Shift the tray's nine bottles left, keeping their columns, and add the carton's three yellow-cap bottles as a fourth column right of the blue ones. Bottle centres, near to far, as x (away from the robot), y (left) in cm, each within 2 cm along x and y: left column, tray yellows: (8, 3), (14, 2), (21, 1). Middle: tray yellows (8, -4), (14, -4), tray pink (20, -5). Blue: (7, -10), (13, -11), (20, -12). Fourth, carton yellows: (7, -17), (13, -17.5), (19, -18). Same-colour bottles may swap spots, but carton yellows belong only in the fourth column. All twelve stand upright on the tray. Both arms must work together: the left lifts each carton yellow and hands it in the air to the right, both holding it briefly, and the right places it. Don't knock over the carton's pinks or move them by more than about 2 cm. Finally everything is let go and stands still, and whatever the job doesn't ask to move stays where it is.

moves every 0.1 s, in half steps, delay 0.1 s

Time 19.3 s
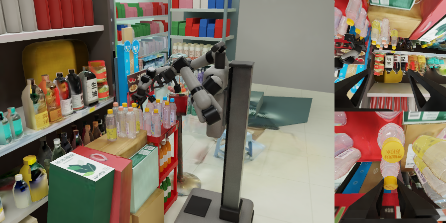C520 R452666721476596512455500411029e541603757 L484607643428563529464502407089e553624575

R506522498499500498524
R502512495497500499518
R502512495
R504512494
R505514496
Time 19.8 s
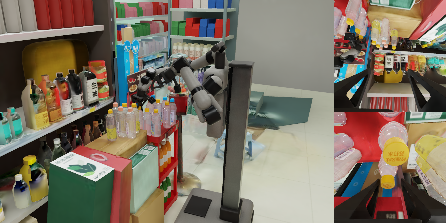C520 R452667721477597512454500411052e541604757 L484607643428563529464502407089e553624575

R506512498
R503508501
R503506501
R503506501
R502504499
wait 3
R502474499
R500444500
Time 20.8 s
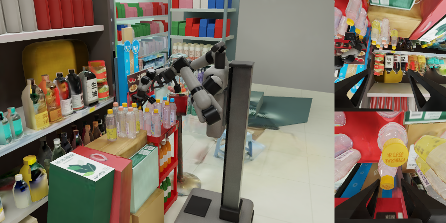C520 R452668721477597511454499411052e542603758 L484607643428563529464502407089e553624575

R507434517
R507428534
R527458573503502501500
R539486601503506501500
R544496618503510501500
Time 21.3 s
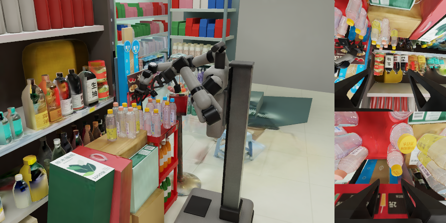C520 R457658733477597512453500412052e547597762 L484607643428563529464502407089e553624575

R546498617500510500500
R544498612500508500500
R543498610498508501500
R536500587
R528498571501504502500
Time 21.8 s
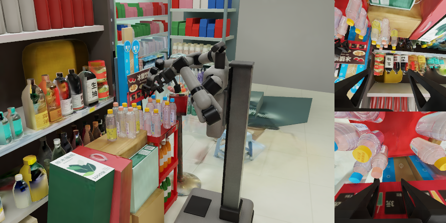C520 R468659759478597514447500415052e560594771 L484607643428563529464502407089e553624575

R514496535e518506512
R505496513e507510506
hold
R501496497
R501496497
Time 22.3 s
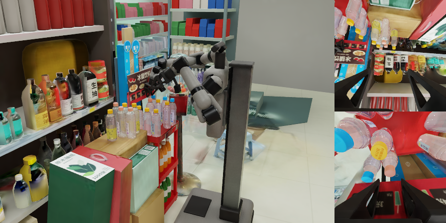C520 R469659764478597513445499416052e563594773 L484607643428563529464502407089e553624575

R501496497
R499494498
R500496500
R498496501
hold
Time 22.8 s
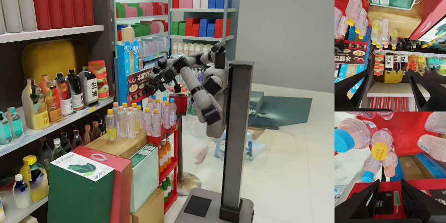C520 R469659764478597514446500416052e563595773 L484607643428563529464502407089e553624575

hold
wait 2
R501524502
R501550502
R503560497497500499490
R502554493497500499490
